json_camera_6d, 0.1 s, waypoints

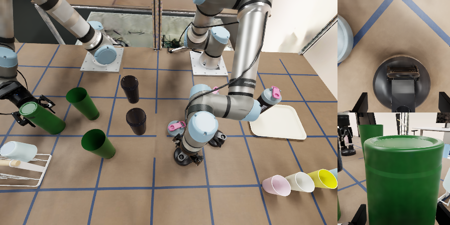R -566 34 648, 74 67 -3, -62 66 -42, 88. L 73 188 651, -7 50 86, 70 64 -32, 88. Camera 709, 6 -50 -86
{"right": {"position": [-0.566, 0.034, 0.648], "rotation": [0.264, -0.333, -0.905, -0.622, 0.659, -0.424], "gripper": 0.088}, "left": {"position": [0.073, 0.188, 0.651], "rotation": [0.714, -0.582, 0.390, 0.697, 0.643, -0.317], "gripper": 0.088}}

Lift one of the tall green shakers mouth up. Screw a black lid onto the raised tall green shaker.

{"right": {"position": [-0.566, 0.035, 0.649], "rotation": [0.262, -0.334, -0.906, -0.623, 0.658, -0.423], "gripper": 0.047}, "left": {"position": [0.073, 0.189, 0.651], "rotation": [0.712, -0.585, 0.389, 0.699, 0.641, -0.317], "gripper": 0.047}}
